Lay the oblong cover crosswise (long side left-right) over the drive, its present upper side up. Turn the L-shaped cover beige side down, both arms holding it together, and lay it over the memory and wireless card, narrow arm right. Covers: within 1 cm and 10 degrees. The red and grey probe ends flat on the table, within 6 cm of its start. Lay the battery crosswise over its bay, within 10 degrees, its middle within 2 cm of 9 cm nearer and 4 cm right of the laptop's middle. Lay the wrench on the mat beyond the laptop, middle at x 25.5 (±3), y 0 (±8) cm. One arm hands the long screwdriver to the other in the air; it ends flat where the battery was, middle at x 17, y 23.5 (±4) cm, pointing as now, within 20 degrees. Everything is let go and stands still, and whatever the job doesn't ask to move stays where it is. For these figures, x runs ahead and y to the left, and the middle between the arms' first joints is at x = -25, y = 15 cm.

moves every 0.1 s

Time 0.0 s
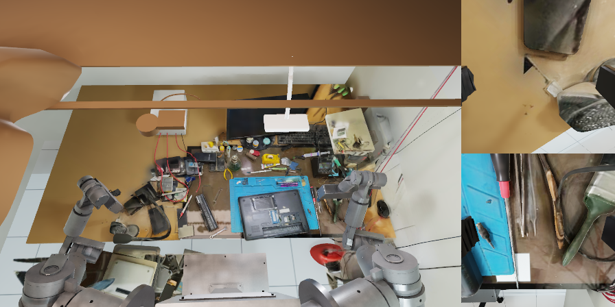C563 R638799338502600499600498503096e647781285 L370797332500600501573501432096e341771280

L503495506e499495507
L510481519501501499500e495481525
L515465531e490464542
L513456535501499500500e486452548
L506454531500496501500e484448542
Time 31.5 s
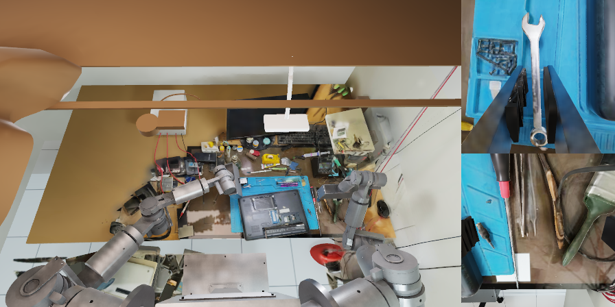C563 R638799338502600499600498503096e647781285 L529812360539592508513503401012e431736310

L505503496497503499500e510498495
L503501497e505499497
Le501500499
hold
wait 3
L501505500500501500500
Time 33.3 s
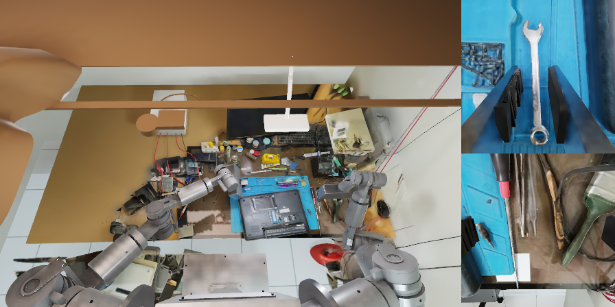C563 R638799338502600499600498503096e647781285 L531816359541591503507500400020e437735306

hold
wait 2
L499495500
L497489500
L496487501e486495513
L497487501e487494513
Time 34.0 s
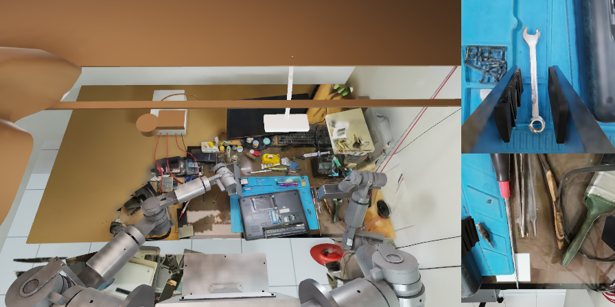C563 R638799338502600499600498503096e647781285 L530812358541591502507499400020e434734309

L496487502
L497488501
L498494500
hold
hold
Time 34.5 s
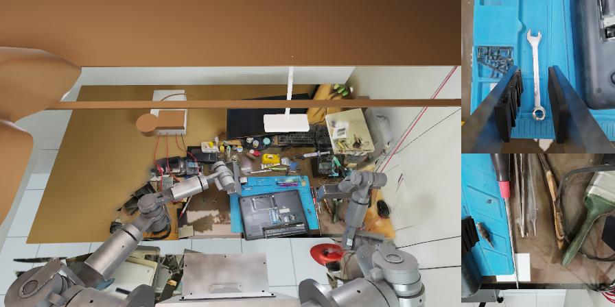C563 R638799338502600499600498503096e647781285 L529808358541591503507500400020e430733312

hold
L499500500e499500501
L495501500499498501500e496501502
L490501500498495502500e492502504
L487501499498494502500e487503506
L482502499498493503500e483504508
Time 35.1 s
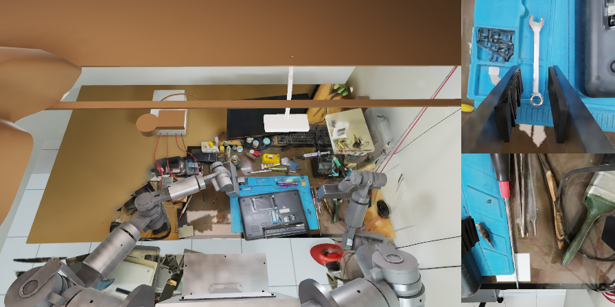C563 R638799338502600499600498503096e647781285 L524808358538592503515497401020e426734314

L477503498497491503500e480505509
L474503497497490504500e476505509
L469504497497488505500e475505510
L467504495497487504500e471505510
L464504494497486504500e469505509
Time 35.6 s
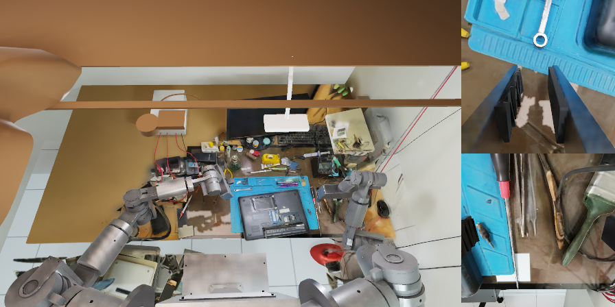C563 R638799338502600499600498503096e647781285 L508809355530595505537493408020e412737319

L460504493497485505500e468505508
L459503491497484505500e467504507
L457503490498484505500e465504506
L456503489499484505500e464503505
L457502487499484504500e464503504
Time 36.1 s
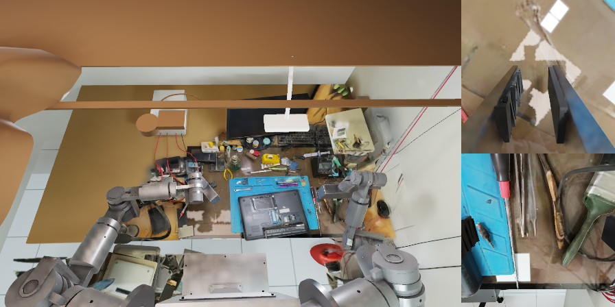C563 R638799338502600499600498503096e647781285 L488811349519598508563494422020e395739322

L456501487500484503500e464503502
L458500487500485503500e466502501
L460499486500486503500e469501500
L463498486501486502500e471501499
L466498487501487501500e473500499
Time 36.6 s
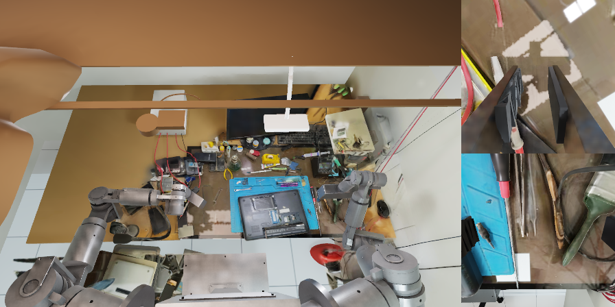C563 R638799338502600499600498503096e647781285 L466810341511599513583498444020e378740322

L470498488501489501500e476500498
L474498490501490501500e481500498
L481498490500493501500e485499498
L486499493500495501500e489499499
L492500496501497500500e493500499
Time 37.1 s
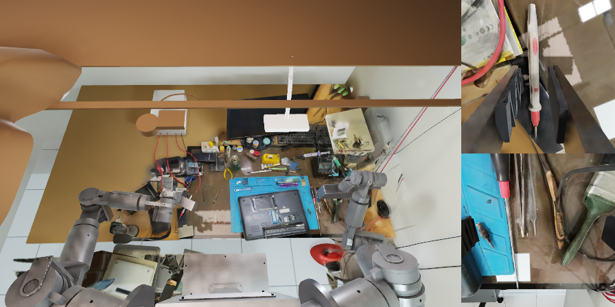C563 R638799338502600499600498503096e647781285 L453809336507598516591500459020e368740321

L497500499e496500499
hold
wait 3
L499505499
L500509499
L500510499
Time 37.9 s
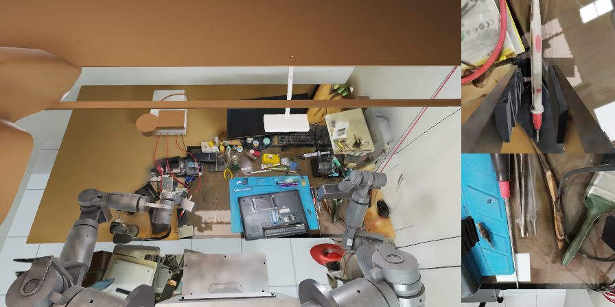C563 R638799338502600499600498503096e647781285 L453811335507598516592500460020e367741320

L500509500
L500508500e500511494
L500507499499499500500e500512493
L500507498
L500506500
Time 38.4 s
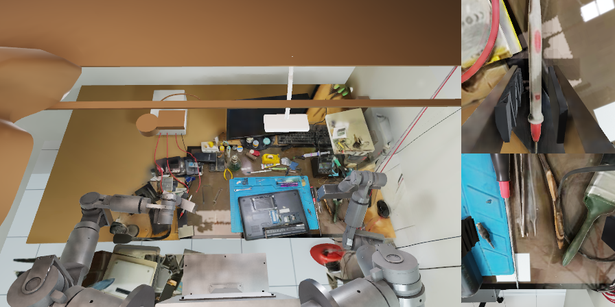C563 R638799338502600499600498503096e647781285 L453815335507599516592500461020e367745318

L500505500
L500503500
L500503500e501508495
L500504499e501510494
L500503498500500500495
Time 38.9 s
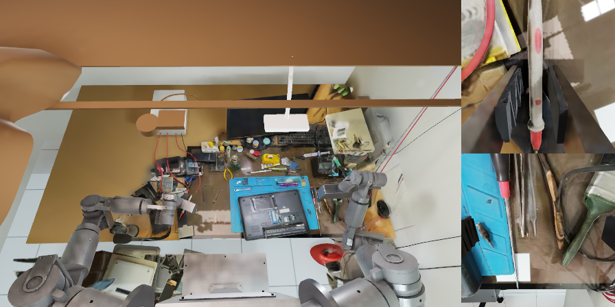C563 R638799338502600499600498503096e647781285 L453817335507599516592500461020e368747316

L500500500500500500495
L500500500500500500493
L500500500500500500495
L500500500500500500495
L500500500500500500495
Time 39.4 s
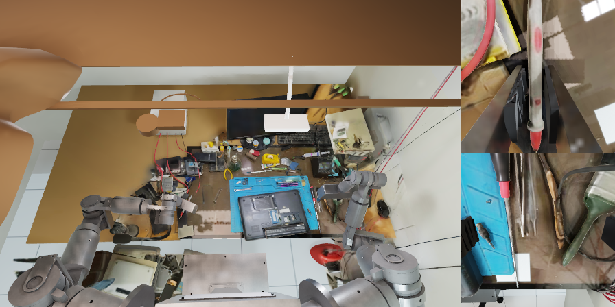C563 R638799338502600499600498503096e647781285 L452818335507599516592500461013e368747316

L500500500500500500495
L500494500500500500507
L500488500
L501489500
L501495501
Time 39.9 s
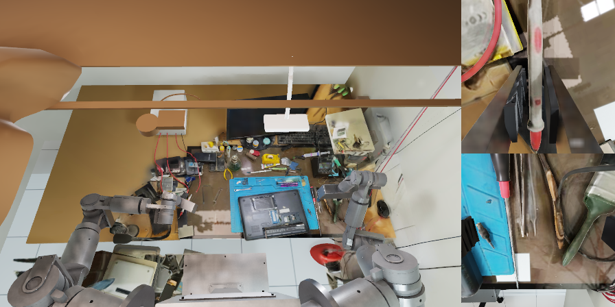C563 R638799338502600499600498503096e647781285 L453814335507599516592500461013e368746317

hold
hold
hold
L502500500500508500500
L505500501500517500500
L505501502500518500500
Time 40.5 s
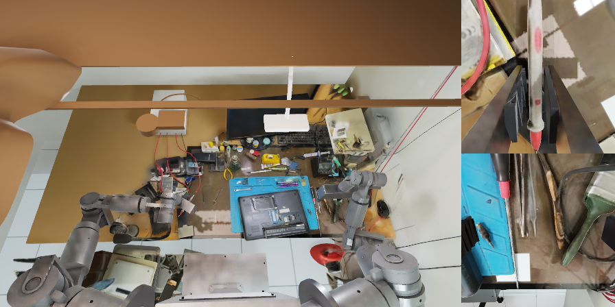C563 R638799338502600499600498503096e647781285 L454814335509599515586500449013e367745318

L505501503500518500500
L505500503501518500500
L505500502501518500500e500500500
L505500502500518500500e501500500
L506500501500518500500
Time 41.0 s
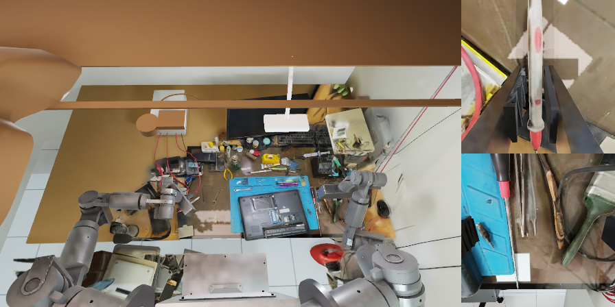C563 R638799338502600499600498503096e647781285 L457814336514598510559500419013e367742319

L505500502500518500500
L505501502500518500500
L505500503500518500500
L505500503500518500500
L504504502500515500500
